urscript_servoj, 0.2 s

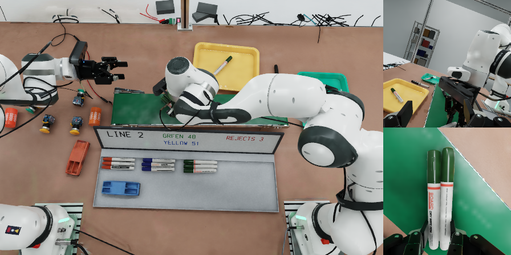R joints 33 42 22 -88 -19 126 16, 447 19 90, 0 0 -100, 71 -70 0, 34. L joints -9 25 7 -120 -94 89 125, 547 229 258, 0 -100 0, -94 0 34, 76. Camera 7 3 1092, 34 -3 -94, -1 -100 3
servoj([0.5716, 0.7349, 0.3755, -1.5288, -0.3313, 2.1957, 0.2723]) # right
rq_move(158) # right
servoj([-0.1507, 0.4428, 0.1198, -2.0880, -1.6320, 1.5536, 2.1894]) # left
rq_move(38) # left

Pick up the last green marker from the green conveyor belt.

servoj([0.5648, 0.7055, 0.3845, -1.5220, -0.3151, 2.1559, 0.2710]) # right
rq_move(255) # right
rq_move(37) # left
